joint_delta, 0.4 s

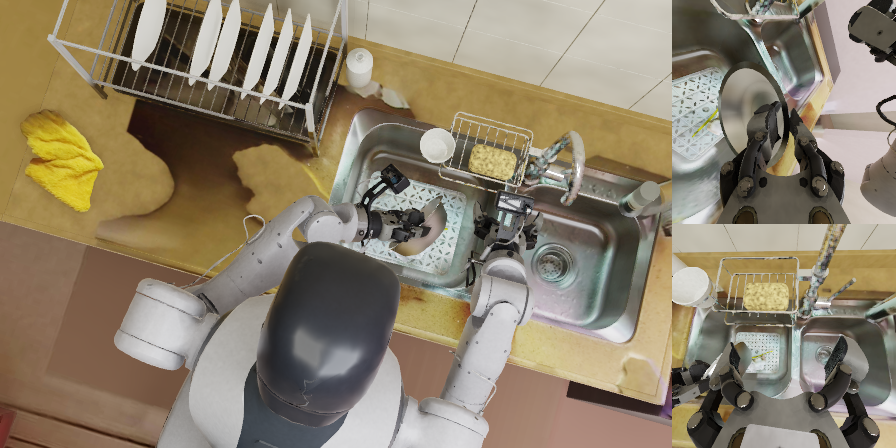R joints -88 -79 93 -126 -76 -3 65, 459 -238 181, 80 14 -59, 16 -99 -1, 121. L joints 82 -89 -62 -98 41 -1 -49, 372 -99 108, 36 -81 -46, -38 -58 72, 11. Camera 63 -32 1831, 14 6 -99, 38 -92 0

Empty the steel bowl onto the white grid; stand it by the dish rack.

L546595534320622561458489
